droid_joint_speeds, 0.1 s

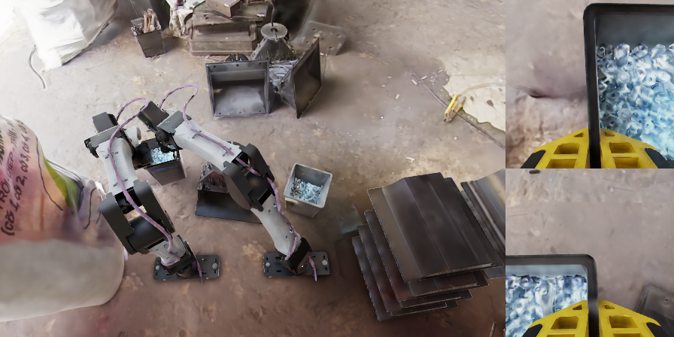R joints 50 124 116 -53 16 30, 374 209 158, 51 18 -84, 28 -96 -3, 4. L joints 30 85 70 -56 12 10, 300 302 156, 38 -2 -92, 27 -95 14, 4. Camera -193 -42 921, 51 0 -86, -2 -100 -1

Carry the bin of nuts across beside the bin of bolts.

[0.00, 0.01, -0.02, -0.04, -0.02, -0.01, 1.00, -0.02, 0.00, -0.06, 0.00, -0.02, -0.01, 1.00]
